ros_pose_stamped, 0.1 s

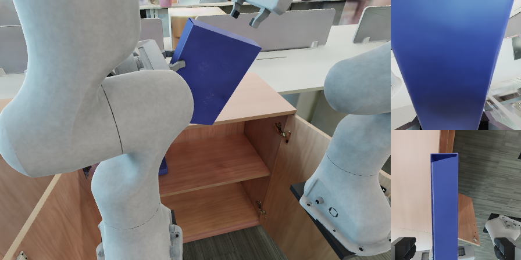R 310 -84 808, -3 47 -88, -98 -17 -6, 78. L 320 93 713, 9 -99 14, 97 12 20, 35. Camera -304 201 941, 78 -20 -59, -24 -97 0
right_pose: {position: {x: 0.3097, y: -0.0841, z: 0.8082}, orientation: {x: -0.747, y: 0.619, z: 0.167, w: 0.178}}
right_gripper: {position: 0.0776}
left_pose: {position: {x: 0.3200, y: 0.0931, z: 0.7135}, orientation: {x: 0.488, y: 0.436, z: -0.448, w: 0.609}}
left_gripper: {position: 0.0353}

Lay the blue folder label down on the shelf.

right_pose: {position: {x: 0.3022, y: -0.0683, z: 0.8199}, orientation: {x: -0.686, y: 0.677, z: 0.187, w: 0.188}}
left_pose: {position: {x: 0.3039, y: 0.1012, z: 0.7268}, orientation: {x: 0.471, y: 0.465, z: -0.525, w: 0.536}}
left_gripper: {position: 0.0000}
